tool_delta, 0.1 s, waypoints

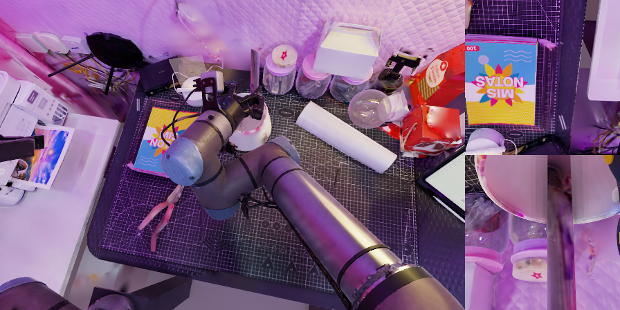R -7 580 380, 40 45 80, -90 0 44, 46. L -404 394 179, 6 87 49, -99 -2 16, 88. Camera 820, -8 94 33, 100 8 0

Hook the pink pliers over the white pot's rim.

R462446480486514496499
